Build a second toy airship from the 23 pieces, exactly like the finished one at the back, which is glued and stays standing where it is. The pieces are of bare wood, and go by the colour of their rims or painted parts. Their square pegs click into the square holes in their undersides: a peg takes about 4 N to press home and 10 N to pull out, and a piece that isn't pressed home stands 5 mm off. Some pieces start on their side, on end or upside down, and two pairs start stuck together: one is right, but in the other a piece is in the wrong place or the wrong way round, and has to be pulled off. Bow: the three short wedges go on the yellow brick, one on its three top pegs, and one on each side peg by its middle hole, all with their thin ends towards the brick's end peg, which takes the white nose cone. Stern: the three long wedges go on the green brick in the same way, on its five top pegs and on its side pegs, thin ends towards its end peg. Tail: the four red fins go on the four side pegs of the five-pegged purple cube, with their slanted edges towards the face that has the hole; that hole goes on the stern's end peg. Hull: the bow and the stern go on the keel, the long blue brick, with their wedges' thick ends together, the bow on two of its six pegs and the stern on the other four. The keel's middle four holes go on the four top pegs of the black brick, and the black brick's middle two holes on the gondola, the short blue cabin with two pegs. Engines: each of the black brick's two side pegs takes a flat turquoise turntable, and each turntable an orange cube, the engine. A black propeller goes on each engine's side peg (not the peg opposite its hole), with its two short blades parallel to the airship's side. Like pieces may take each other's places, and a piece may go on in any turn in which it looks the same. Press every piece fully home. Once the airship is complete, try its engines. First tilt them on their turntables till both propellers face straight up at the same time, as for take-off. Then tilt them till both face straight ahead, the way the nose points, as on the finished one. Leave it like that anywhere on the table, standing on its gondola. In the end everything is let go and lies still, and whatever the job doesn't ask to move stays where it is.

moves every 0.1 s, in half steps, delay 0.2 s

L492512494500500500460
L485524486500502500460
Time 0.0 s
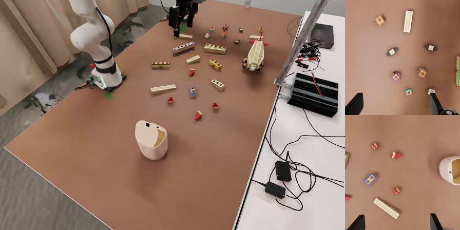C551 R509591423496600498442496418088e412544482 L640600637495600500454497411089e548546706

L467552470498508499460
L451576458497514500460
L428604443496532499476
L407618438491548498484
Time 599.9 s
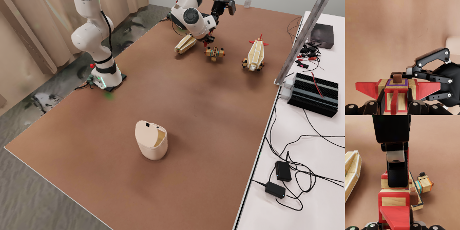C551 R550659525535570562587501450032e428549487 L554649529465570438465428439031e556562677

R490506500 L495502506
R493504500 L496500505
R494502498 L498498503
R497502498 L499496504
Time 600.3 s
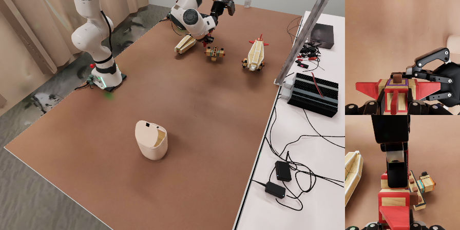C551 R549660526535570562587502450032e428549487 L553650530465570438465429439031e556562677

R497500498 L500496503
R498500496 L500494503
R498500496 L500494503
L500494503
L503496502
L503496502
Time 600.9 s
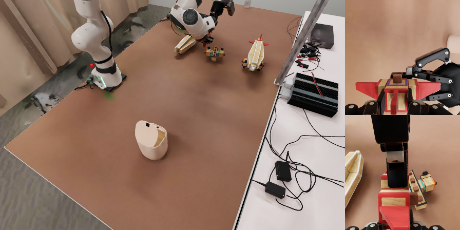C551 R549660526534570562586502450032e428549487 L553650530464570438466429439031e556562677

R501502496 L503498502
R501502496 L503498502
R501504496 L503498502
R501504496 L503498502
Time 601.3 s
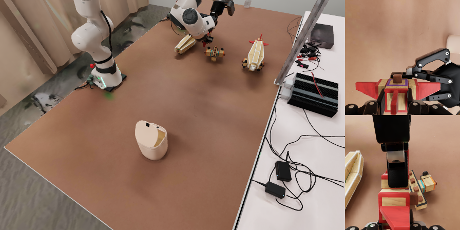C551 R548660526534570562586502450032e428549487 L553650530464570438467429438031e556562677

R501504496500500500514 L503500500
R501502496500500500513 L502504497
R501502496500500500513 L502504497
R502502494498502499506 L498504499
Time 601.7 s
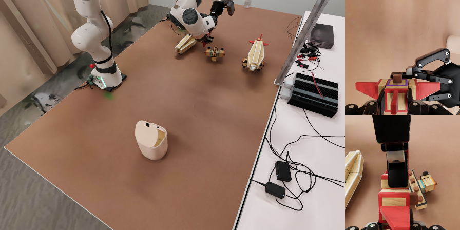C551 R548660526534570562586502450035e428549487 L553650530464570438467428438031e556562677

R500490483 L494506501
R496482475 L496506499
R482456454 L496506502
R471432436 L493508502
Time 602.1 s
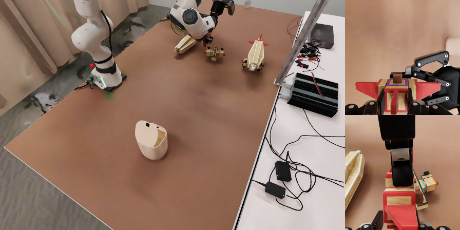C551 R548660526534571562587502450044e427549488 L553649529465570437467428439031e556562677

R475400424512510521486 L493508502
R482380417522518541486 L493508502
R502372421528526559487 L493508502
R525372426531528568500 L493508502
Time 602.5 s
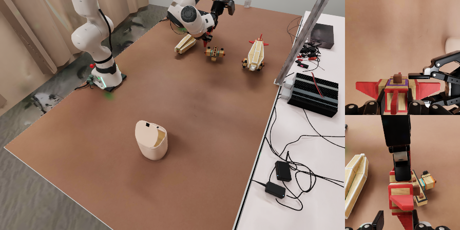C551 R544651520532570564585509448037e422546488 L554649529466570437467428439031e556562677

R544384441530530573500 L493496502499506494490
R558396449530528577500 L495484504496506489490
R566446479522522561500 L495472504492510471490
R566490502515514546500 L494460505485512454490
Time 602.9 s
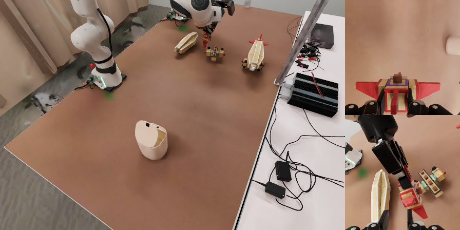C551 R542630512518567572567546441030e420546486 L553650530465570438466429439031e556562677

R556528515508506526500 L493452510482518431490
R542540521504502515500 L493452520482520417490
R532534514500500507500 L497452528487522408490
R530522503 L500450533490520407490
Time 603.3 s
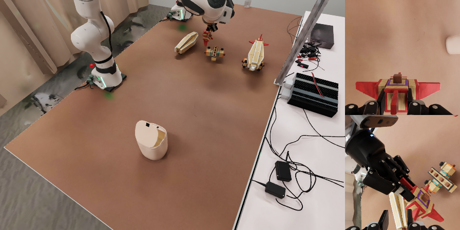C551 R547626515508563577549565442030e428550481 L552646527476572435447434447031e552560677

R530512490 L502450534494518415490
R530506483496504499500 L502452534496516422490
R530506480496504499500 L502458531500514430490
R530506480494504498500 L501464528501514436490
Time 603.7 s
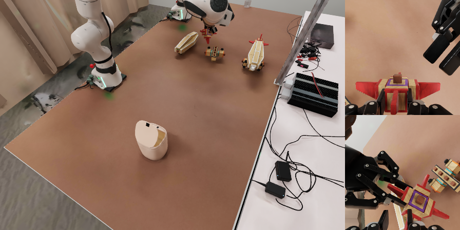C551 R547629518506562578548567444030e431551481 L551642529503575434416465458031e538555678

R530506480494504498500 L496472525505516436490
R530506480494502498500 L495482524510518433490
R525506484 L496492519515516434490
R520504487 L497494510518514433490
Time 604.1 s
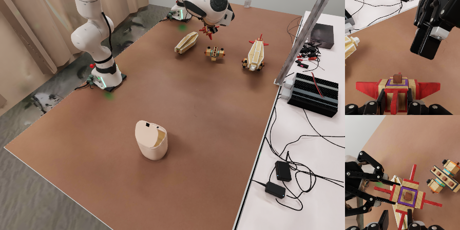C551 R548629518507563577548566442030e431552480 L551638532525571434406500465031e528552680

R513504492 L498496496515510446490
R506504495 L500500487511508458490
L502498477506504475490
R496498499 L506494472504502485490
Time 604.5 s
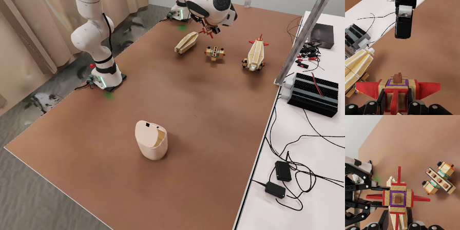C551 R551630516507564577548565441030e433553479 L550639535542566438409532473031e522552680

R494496501 L506488472500502490490
R493496502 L504484475500502493490
R494498501 L502486481499502494490
R494498501 L501488486
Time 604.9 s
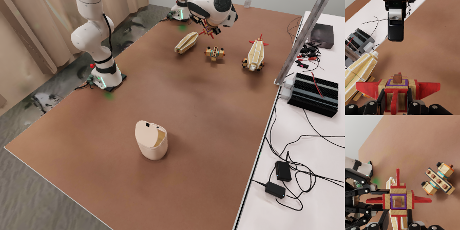C551 R552630516507564577548565441030e434553479 L550639532546564438411538474031e520553679

R493498500 L501492488
R493498500 L500494490
R493498500 L500494490
R493498500 L500494490
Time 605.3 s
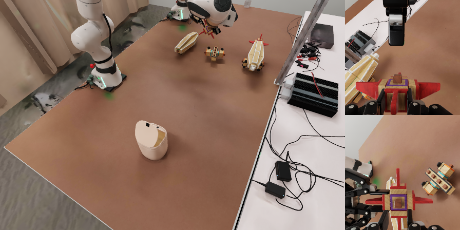C551 R552630516507564577548565441030e434553479 L550638531546564438411538474031e520553678

R493498500 L500496493
R493500500 L499498494
R493500500
R493502500
R493502500
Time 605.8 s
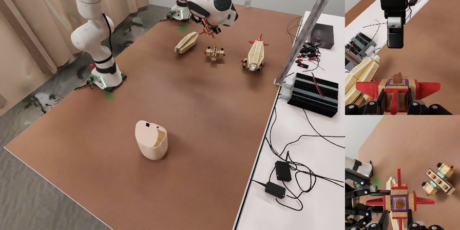C551 R552629516507564577548565441030e434553479 L550638530547563438412540474031e520554678

R496502499
hold
hold
hold
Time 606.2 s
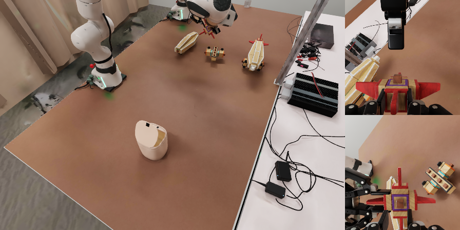C551 R551630516507564577548565441030e433553479 L550638530547563438412541475031e519554677

hold
R503510510
R504518521
R505528534
R509534544
R515534546
R518532546
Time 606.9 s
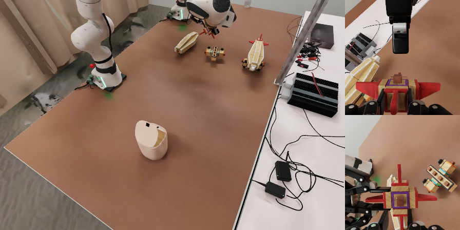C551 R550632517506564577547566441030e433553479 L550638530547563438412540475031e519554677

R521526538
R522522531502502494500
R522516524504502495500
R521512518504502495500
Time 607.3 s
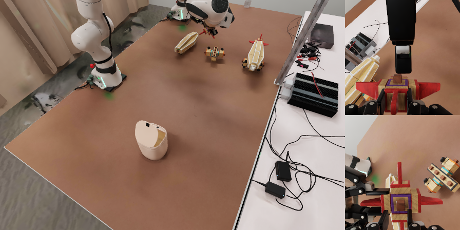C551 R549635522505565576547565441030e434553481 L550638530547563438412540475031e519554677

R524508515504502495500
R524506515505502494500
R524506515505502494500
R524506515504502495500
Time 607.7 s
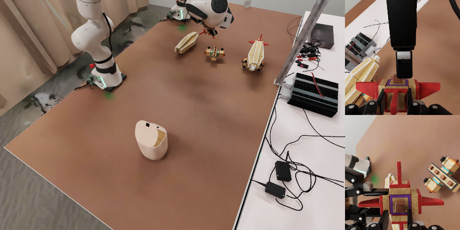C551 R549636523505565575547565440030e434553481 L550638530547563438412540475031e519554677

R521504516505502496500
R516504512505500496500
R511502506
R508498499
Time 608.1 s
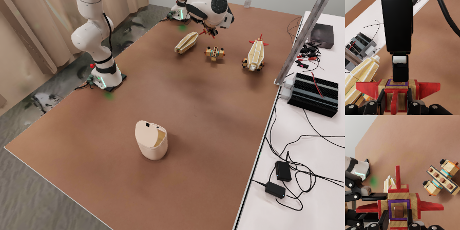C551 R551637525507565576547565440030e434553481 L550638530547563438412540475031e519554677

R507496498
R505492496
R504494498
R501496498
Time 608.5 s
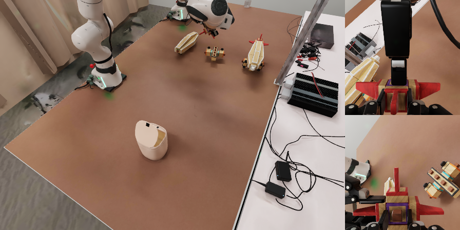C551 R552638525507564577548565441030e435554481 L550638530547563438412540475031e519554677

hold
hold
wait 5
R498498499500500500470
R498498499500500500470
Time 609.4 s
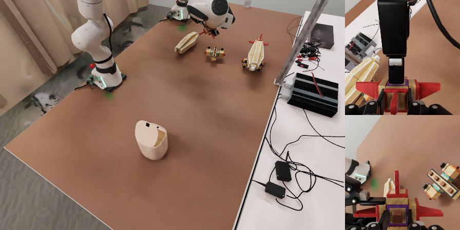C551 R552637525507564577548565441030e435554481 L550638530547563438412540475031e519554677

R498498499500500500472
R498500499500500500487
R498500499500500500487
R498500499500500500487
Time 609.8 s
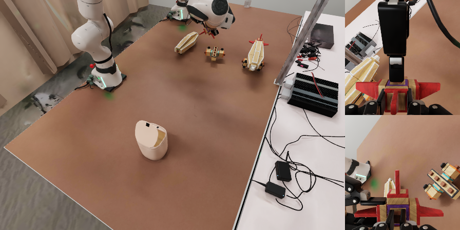C551 R552637525507564577548565441013e435554481 L550638530547563438412540475031e519554677

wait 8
L500498500500500500514
L500498500500500500514
L500498500500500500514
L500500500502500501508
hold
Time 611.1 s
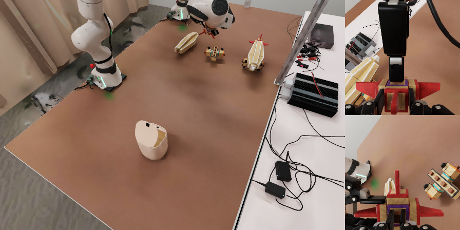C551 R552637525507564577548565442013e435554481 L550638530547563438412540475041e519554677

hold
L504504501
L504502501
hold
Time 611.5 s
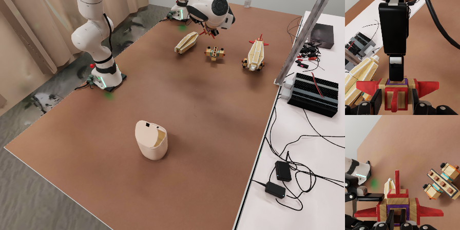C551 R552637525507564577549565441013e435554481 L550637530546564438412540475045e519554678

hold
hold
hold
hold
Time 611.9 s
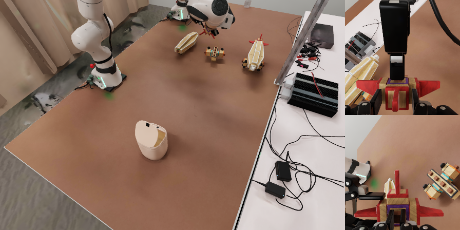C551 R552637525507564577549565441013e435554481 L550638530546564438412540475045e520554678

L494490508
L487480518
L469458542
L454440565501502498500
L440456600517510500505
L434480628536518502505
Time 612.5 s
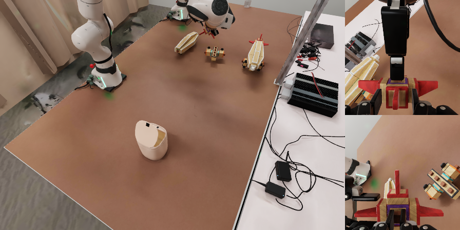C551 R552637525507564577549565442013e435554481 L548635532546564439412539475045e520552681

L438522643551526508500
L444550645557532510500
L449580644562540514500
L454598641564542515500
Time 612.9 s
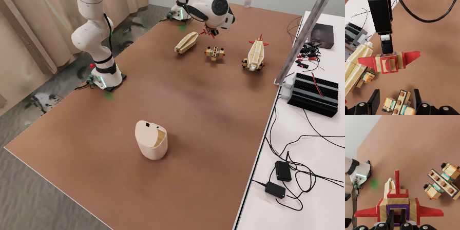C551 R552637525507564577549565442013e435554481 L538633549539576448409541491050e522546693

L458612636563546520500
L461618628560548523500
L468624616557550528500
L475628604553550530500
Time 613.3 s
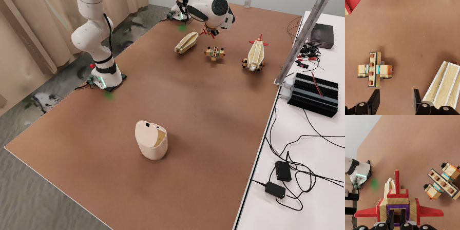C551 R552637525507564577549565442013e435554481 L530648571521594472408528526050e524544700

L486626569539536522500
L497624538526524515500
L504604508514512505500
L507584490504504501500
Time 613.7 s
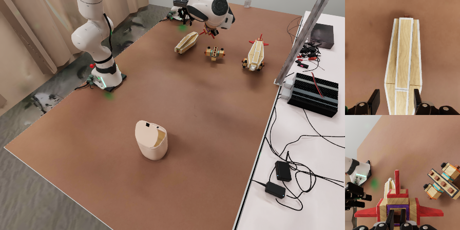C551 R552637525507564577549565442013e435554481 L524666589501600496416503554050e524544698

L511556478
L511538476
L512522477497496498500
L514512478494496498500
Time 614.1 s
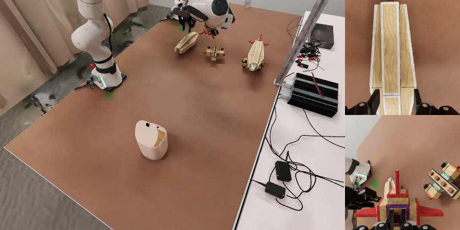C551 R552637525507564577549565442013e435554481 L523678592499600502419498558050e522547691

L514508478494496498500
L515508476494496498500
L514508478494496498500
L514508478494496498500
L512508481
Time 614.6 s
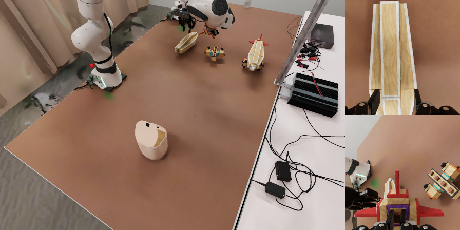C551 R552637525507564577548565442013e435554481 L523679592499600502419498558050e522547690

L507508488
L503506492
L502502494
L501498496
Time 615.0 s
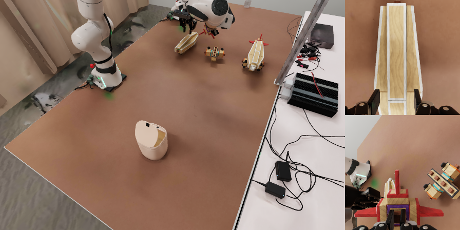C551 R552637525507564577548565441013e435554481 L525680590499600500418499557050e522548689

L501496496
L501496496
L500496497
hold
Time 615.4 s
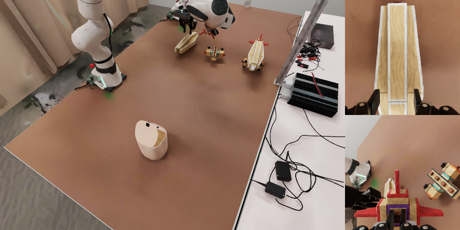C551 R552637525507564577548565441013e435554481 L525681590499600500418500557050e522548688

hold
hold
hold
L499516502
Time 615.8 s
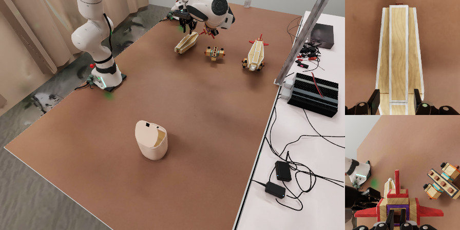C551 R552637525507564577548565441013e435554481 L525680589500600499418500557050e521548688

L499532502
L497546500
L497556498
L498556496
L497552498
L498540499
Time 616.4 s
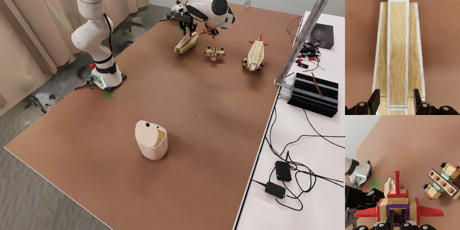C551 R552637525507564577548565441013e435554481 L525686590500600501417500556050e521550685

L498530499
L500516497
L500506497
hold
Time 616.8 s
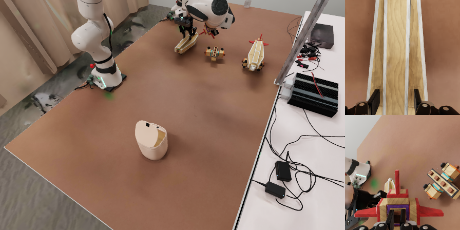C551 R552637525507564577548565441013e435554481 L525692590501600501417500555050e519552681

hold
hold
hold
hold
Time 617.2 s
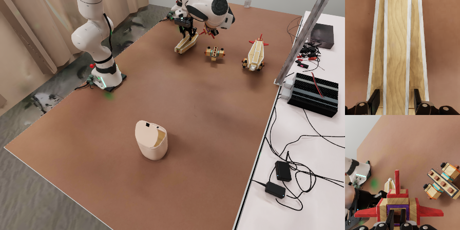C551 R552637525507564577548565441013e435554481 L525693589500600501417500555050e520552680

hold
L499500504
L499500504
L499500504
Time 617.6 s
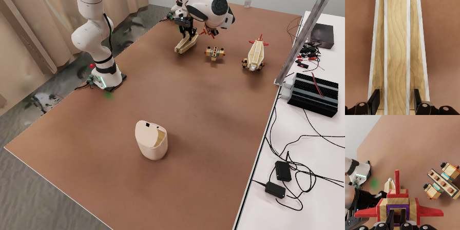C551 R552637525507564577548565441013e435554481 L525693589500600500418500557050e520552680

L499500504
L499500504
L499500504502500501460
L499500504502500501460
L499500504500500500460
L500500503501500498468
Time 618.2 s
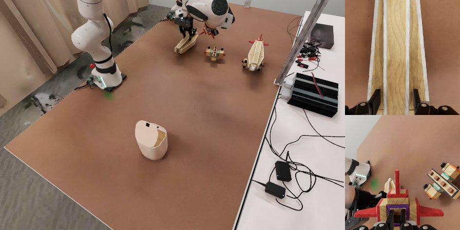C551 R552637525507564577548565441013e435554481 L524693589499600500418500557040e520552680

L500500503501500498468
L500500503501500498468
hold
hold
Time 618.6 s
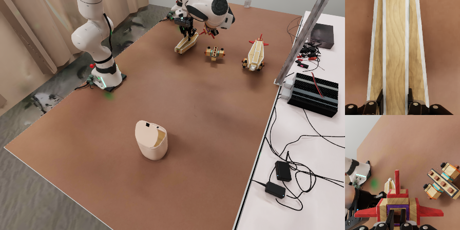C551 R552637525507564577548565441013e435554481 L524693589499600500418500557032e520552680

hold
hold
hold
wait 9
R494500488 L500490503
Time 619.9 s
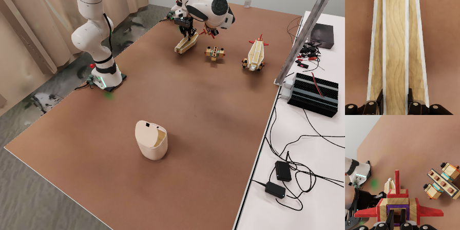C551 R552637525507564577548565441013e435554481 L524693589500600500418500557032e520552680

R488500476 L500480503
R469498444 L500454503
R452498417 L502426501
R437496398 L511394486498494503490
R429496392 L521368466493490502490
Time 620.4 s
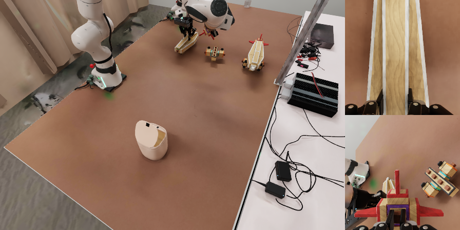C551 R551638521508564576547565440013e434553480 L524692590501600502418499557032e520551682

R439496414 L544362441493484502490
R453496440 L565368424492478501490
R469498472501494498490 L580386410493474500490
R480500493501492498490 L589404402493474500490
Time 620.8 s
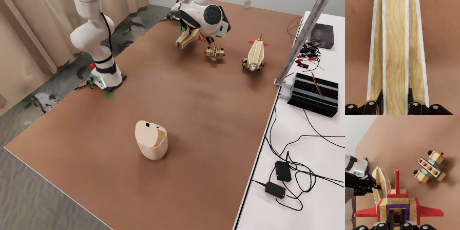C551 R543637505509564576546565440013e429551478 L527679589500600503415498553032e522548687

R486500502500492497490 L591420396494474498490
R489500502500492497490 L592434387496474499490
R489498502500492497490 L593452380496472499490
R489498502500494497490 L595468374496472499490
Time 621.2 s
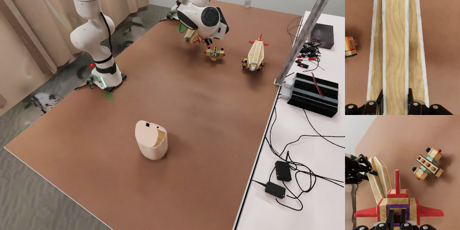C551 R541637503509564577546565440013e428550478 L539666581500600502409499541032e525549687

R492500501 L578494383496476502490
R493500500 L560514397495480504490
R496500499 L531526418495488506490
L512528437495492506490
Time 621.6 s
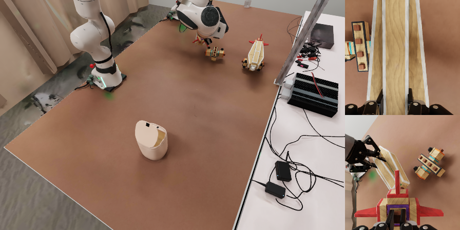C551 R541637503508563577548565441013e427550478 L553663569503600502404502529032e527553678

L500518450494496505490
R500502497 L496506455492496507490
R500502497 L495496456490498507490
L494492455488498506490
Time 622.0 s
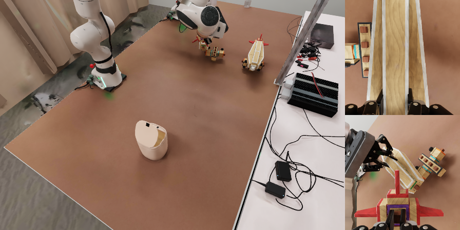C551 R540637504508563577548565441013e427550478 L556669566503600505403502525032e527558671

L495488454488498506490
L495488456488498506490
L495488456490498507490
L495488456490498507490
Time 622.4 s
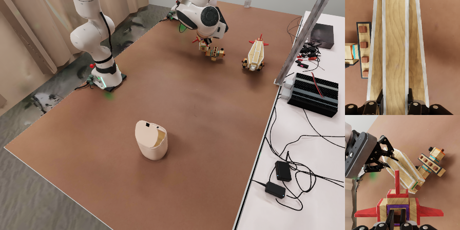C551 R540637503508564577548565441013e427550478 L556670566503600505403502525032e527559671

L495488456490498507490
L495488456490498507490
L499490462491500506490
L500494473493502502490
L501498486
L501500496
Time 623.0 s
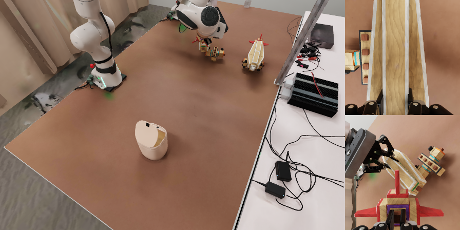C551 R540637503508564577548565441013e427550478 L556669562501600501403501523032e527559670

hold
hold
hold
hold
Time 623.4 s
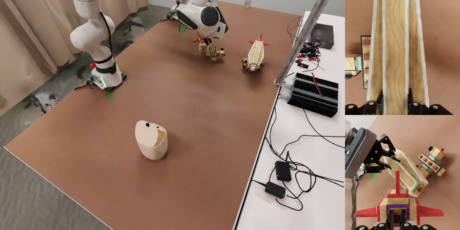C551 R540637503508564577548565441013e427550478 L556669560501600500403501524032e528560669

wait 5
L508498499
L518498493
L541492478
L564486465
L576488455
